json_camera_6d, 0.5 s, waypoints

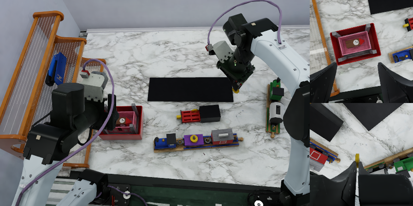R 277 -55 845, -5 43 90, 72 -61 32, 5. L -151 29 751, 28 -34 90, 96 17 -23, 70. Camera 865, -12 -50 -86
{"right": {"position": [0.277, -0.055, 0.845], "rotation": [-0.689, -0.668, 0.280, 0.723, -0.610, 0.324], "gripper": 0.005}, "left": {"position": [-0.151, 0.029, 0.751], "rotation": [0.074, -0.926, -0.371, 0.957, 0.170, -0.234], "gripper": 0.070}}

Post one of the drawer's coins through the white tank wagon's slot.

{"right": {"position": [0.400, -0.042, 0.758], "rotation": [0.130, -0.859, 0.496, 0.986, 0.060, -0.156], "gripper": 0.000}, "left": {"position": [-0.151, 0.029, 0.751], "rotation": [0.074, -0.927, -0.369, 0.957, 0.170, -0.235], "gripper": 0.070}}
